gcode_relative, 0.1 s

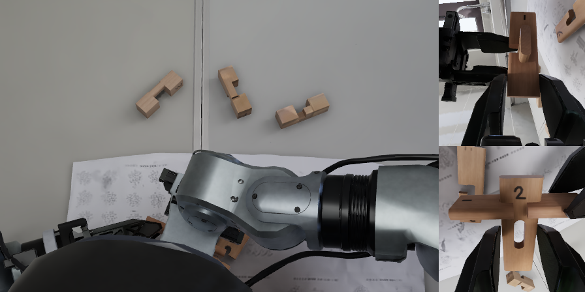R 225 29 87, 7 16 -98, 23 96 17, 27. L 203 71 85, 46 -88 -15, 2 18 -98, 28. Camera 72 -23 737, 34 5 -94, 16 -99 0

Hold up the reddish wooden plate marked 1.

T1 G91 G1 X0.0 Y0.0 Z0.0 A0.0 B0.0 C0.0 S47.7
T2 G91 G1 X0.0 Y0.0 Z0.0 A0.0 B0.0 C0.0 S0.0
